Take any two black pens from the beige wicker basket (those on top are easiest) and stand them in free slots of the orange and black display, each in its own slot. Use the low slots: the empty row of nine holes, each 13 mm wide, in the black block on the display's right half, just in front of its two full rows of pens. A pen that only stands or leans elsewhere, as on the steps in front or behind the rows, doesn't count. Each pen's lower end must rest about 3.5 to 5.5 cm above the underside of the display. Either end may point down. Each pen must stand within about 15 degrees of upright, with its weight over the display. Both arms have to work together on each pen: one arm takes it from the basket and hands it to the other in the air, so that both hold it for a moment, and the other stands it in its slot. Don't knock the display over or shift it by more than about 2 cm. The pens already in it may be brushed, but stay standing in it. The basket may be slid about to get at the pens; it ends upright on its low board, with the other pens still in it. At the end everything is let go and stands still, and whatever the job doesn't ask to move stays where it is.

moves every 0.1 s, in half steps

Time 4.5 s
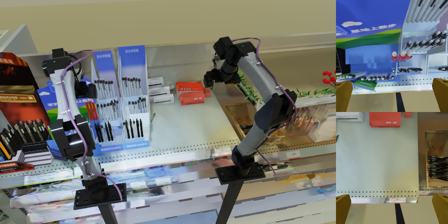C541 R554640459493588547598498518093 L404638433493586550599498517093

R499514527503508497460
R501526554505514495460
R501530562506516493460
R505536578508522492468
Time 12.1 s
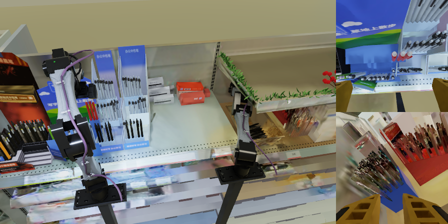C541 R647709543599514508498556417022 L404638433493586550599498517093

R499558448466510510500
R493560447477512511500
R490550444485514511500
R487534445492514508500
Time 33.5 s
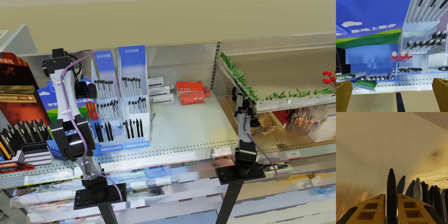C541 R638743526570572497528469409009 L404639433493586550599498517093

R496484499491494487506
R495484497487492484500
R499472496482490475500
R501460494476486465500
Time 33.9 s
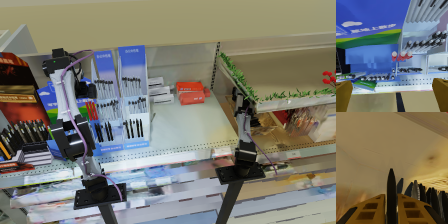C541 R639742525572569497528466410009 L404639433493586550599498517093

R501452496473484460500
R499448496470484457500
R502438525478478457500
R504436549482472456500
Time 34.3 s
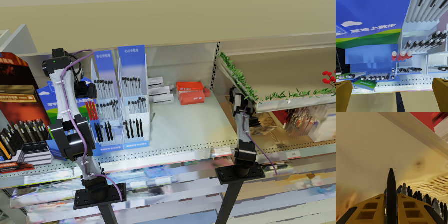C541 R639739524581558494529451418009 L404639433493586550599498517093

R504434571487468455500
R502434579490468452500
R498446565493474461500
R493450560494480459500
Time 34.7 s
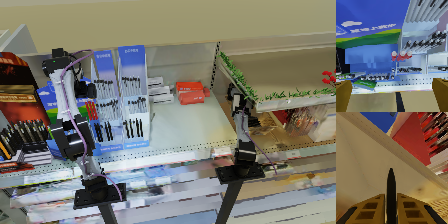C541 R641734533589545505533442425009 L404639433493586550599498517093

R489450557494482459500
R486430564503484455500
R480430563507486456500
R479446542505492466500
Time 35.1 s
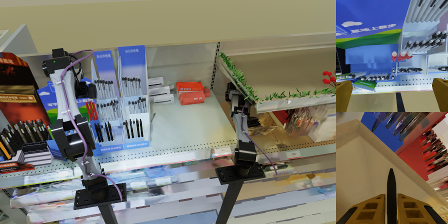C541 R640730541594532513531436430010 L404639433493586550599498517093

R484444531508498475500
R489450518509502482500
R491460510507504487500
R489466510507502489500
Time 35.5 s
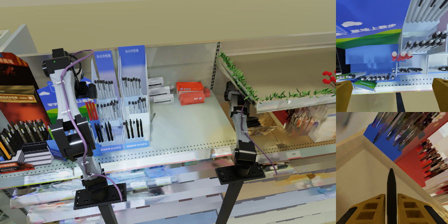C541 R640728543595527514529435430010 L404639433493586550599498517093

R489468510507502489500
R488468507507502489500
R488470507506504491500
R488472505506504491500
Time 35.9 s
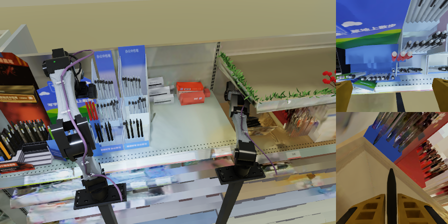C541 R640727543595526515529435429010 L404639433493586550599498517093

R488468505506504491500
R487478501504504493500
R487480501504504493500
R487480501504504493500
R487480501504504493500
R487480501504504493500
R487480501504504493500
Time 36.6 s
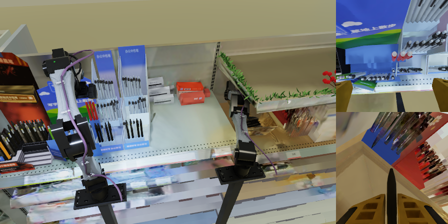C541 R640726543596525514528435429010 L404639433493586550599498517093

R487482503504502493500
R489484503503502495500
R495486505
R499488504
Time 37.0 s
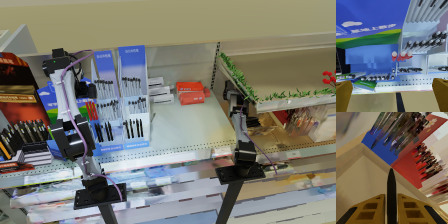C541 R638724544596523514526435428010 L404639433493586550599498517093

R501490502
hold
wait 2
R497484512506498493500
R493468521509496488500
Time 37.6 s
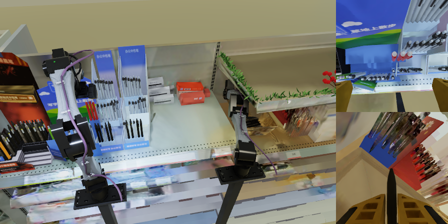C541 R638723544597522514525436427010 L404639433493586550599498517093

R484446531519496482500
R475428535524496479500
R466408537532498479500
R462400534536498480500
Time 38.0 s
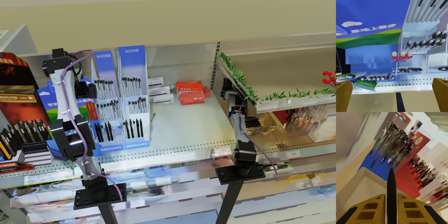C541 R635715549598511517521442421010 L404639433493586550599498517093

R471420524529498485500
R468416519532496488500
R463412517535496491500
R461418515533494492500
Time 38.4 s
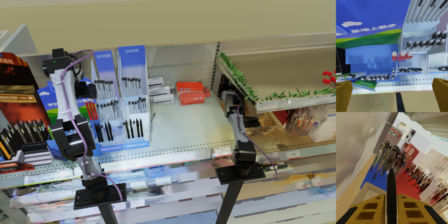C541 R630707551598504518518450415010 L404639433493586550599498517093

R447422513531490493500
R437428511528488495500
R434434506524486496500
R436424506523484498500
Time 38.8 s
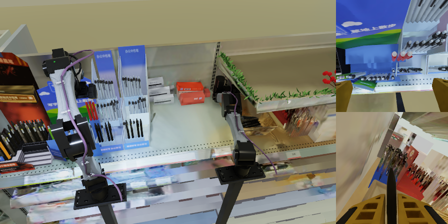C541 R620707552597500523521456413010 L404639433493586550599498517093

R448412501525486498500
R461408498527488501500
R478414490525492500500
R485426486520494501500
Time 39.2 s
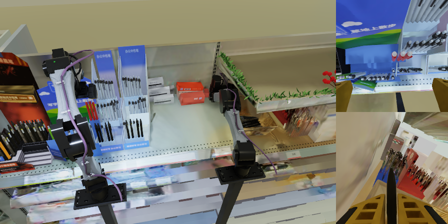C541 R614703550596498526524460412010 L404639433493586550599498517093

R490442481512494501500
R491454479506492500500
R489456479502492499500
R489456479502492499500
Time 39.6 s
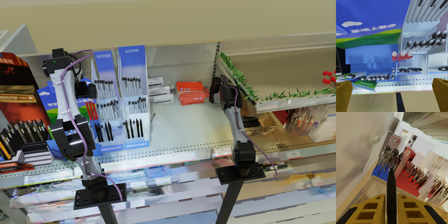C541 R613704545596499527524456414010 L404639433493586550599498517093

R489450477504492499500
R490444475504492499500
R490440473512492501500
R491438471518492503500
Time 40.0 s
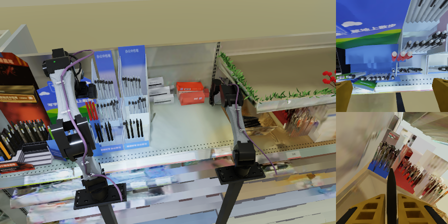C541 R612705540596500527524452416010 L404639433493586550599498517093

R491438469533492507500
R492438467547492510500
R490438473561492513500 L514490503509502498500
R491436477568492515500 L525480506515504498500
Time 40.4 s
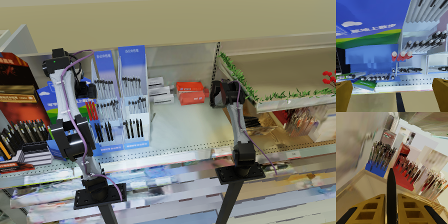C541 R612703533596500528526463411010 L405638434493586550599498517093

R489438485574492517500 L541470510524506496500
R489442487576492517500 L553460512533508494500
R486446488576490517500 L561452513540508490500
R486450490574490517500 L563450518542510488500
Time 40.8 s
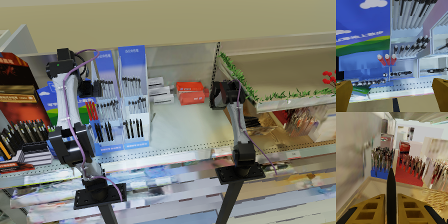C541 R611701530596499529528492404010 L412635434497580560599495512093

R485450494574490519500 L564450523541512484500
R482448497574490519500 L566452525539514483500
R482444499573488521500 L567458528538516481500
R479442503571488520500 L569460528538518481500
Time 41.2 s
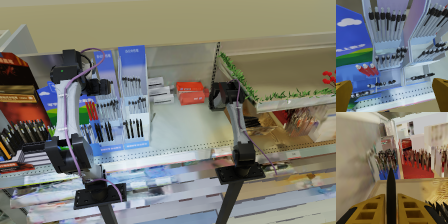C541 R609700528595498530529522407010 L422631436507570571599487503093

R474440506571486520500 L571464529538520479500
R471438509569484520500 L573464529538520479500
R465438509567482521500 L577466530537524478500
R458436512567478521500 L579466531535526478500
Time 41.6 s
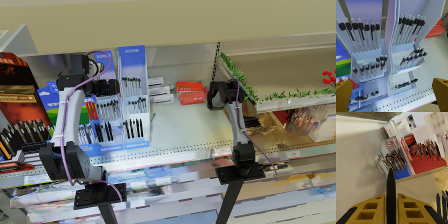C541 R605697529595498532529550419010 L433630439521560577597479490093

R446436511560474522500 L579470529534528480500
R436440508552468522500 L582472527532528479500
R431450503536464520500 L583474521532530481500
R431460503520462518500 L584470519534532482500
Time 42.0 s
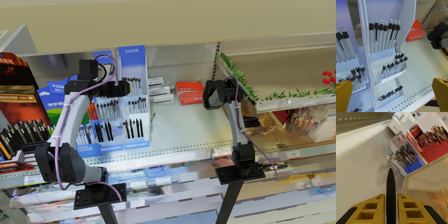C541 R596693527591499540530570435010 L445632442537552577593473474093

R436470500505462514500 L585472516533532484500
R439480497496462509500 L587474514533534484500
R446488494486464507500 L588474510533534484500
R448492493478464505500 L587474506531534483500
